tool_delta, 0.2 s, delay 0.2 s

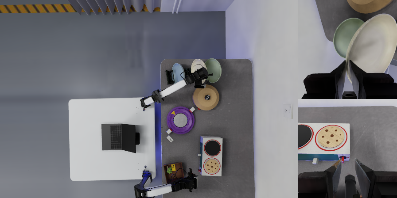R 338 1815 -600, 74 68 -1, -1 0 -100, 26. L 388 1740 187, 59 77 22, -80 59 7, 7. Camera 2005, -1 100 0, 100 1 0

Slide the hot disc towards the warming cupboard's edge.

R524461531499500499499 L500500500500500500493
